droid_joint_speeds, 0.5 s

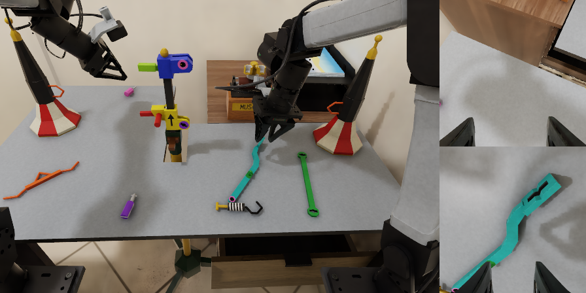R joints 23 109 80 -57 -11 11, 326 -135 68, -1 21 -98, 21 -96 -21, 33. L joints 2 114 98 -49 35 56, 474 233 158, 37 -56 -74, -87 -49 -6, 54. Camera -166 -14 465, 75 -2 -66, -1 -100 3

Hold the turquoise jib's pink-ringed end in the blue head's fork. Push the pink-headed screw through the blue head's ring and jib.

[0.00, 0.00, 0.00, 0.00, 0.00, 0.00, 0.66, 0.04, 0.07, -0.24, 0.66, -0.23, -0.55, 0.44]
